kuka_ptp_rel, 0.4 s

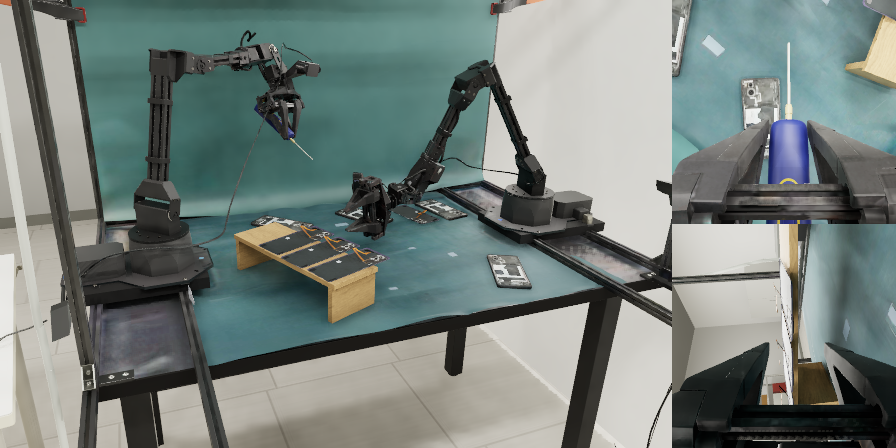R joints -14 29 38 -33 -64 104, 11 42 95, -28 95 -12, 2 -12 -99, 42. L joints 43 13 -13 -23 98 86, 212 124 261, -38 -17 -91, -68 72 15, 27. Camera -1128 477 553, 88 -31 -36, -33 -94 1

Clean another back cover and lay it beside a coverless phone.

R: PTP_REL {A1 -0.26, A2 4.33, A3 -5.69, A4 -4.32, A5 -2.18, A6 1.98}
R: GRIP(37.7)
L: GRIP(0.0)
